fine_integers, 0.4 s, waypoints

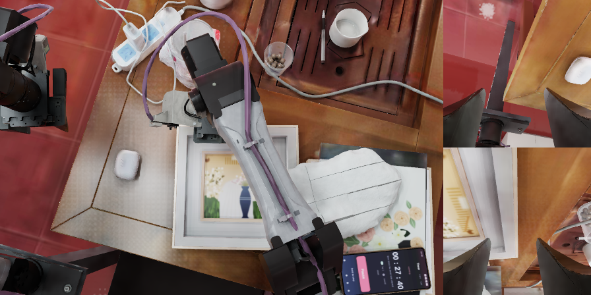R 396 -34 88, 8 2 -100, 97 23 8, 51. L 289 313 128, 9 7 -99, 32 -95 -4, 66. Camera 198 -49 833, 19 5 -98, 26 -97 0
39614,-3446,8778,19170,24241,1034,5096,28928,31256,12833,-30387,-4931,-1484,6592

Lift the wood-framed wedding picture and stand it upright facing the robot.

38997,-2823,7648,19166,24641,831,5040,29979,32291,13808,-30806,-5059,-1111,6606
